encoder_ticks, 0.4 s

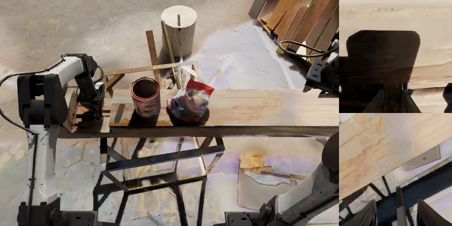R joints -23 106 107 -80 1 6, 351 -454 211, 16 -10 -98, -50 -87 0, 41. L joints 0 154 124 -74 2 0, 443 294 -57, -23 -4 -97, 1 -100 4, 18. Camera -10 -30 703, 50 1 -87, 0 -100 -1
1782,3256,3260,1142,2062,2122,41,2049,3805,3464,1210,2074,2049,18

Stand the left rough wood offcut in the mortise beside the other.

1782,3256,3260,1142,2062,2122,42,2047,3823,3463,1216,2076,2042,0
